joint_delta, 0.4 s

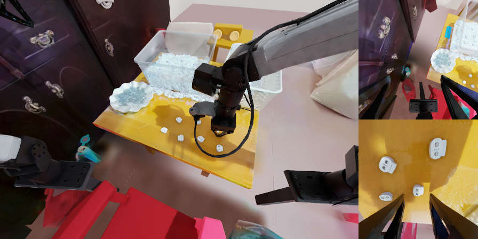R joints 59 110 71 -53 0 -21, 170 -113 25, -1 -2 -100, 99 -17 -1, 48. L joints 12 77 99 -83 5 11, 280 445 318, 50 2 -87, 0 -100 -2, 98. Camera -83 0 424, 59 6 -81, 5 -100 -3

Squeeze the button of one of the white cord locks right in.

R501512485537503510499
